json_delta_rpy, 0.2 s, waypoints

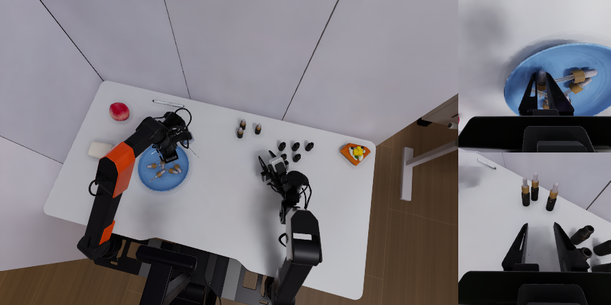R 449 -181 74, 75 60 -29, 63 -77 4, 40. L 387 175 20, 1 -2 -100, -81 -59 0, 13. Camera 131 -117 1021, 30 7 -95, 23 -97 0

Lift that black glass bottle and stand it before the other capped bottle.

{"right": {"position": {"x": -20.6, "y": -81.3, "z": 17.2}, "rotation": {"roll": -0.1, "pitch": 0.6, "yaw": 0.0}, "grip": 0.44}, "left": {"position": {"x": -0.9, "y": -1.4, "z": -1.1}, "rotation": {"roll": 0.1, "pitch": 0.1, "yaw": -0.6}, "grip": 0.00}}
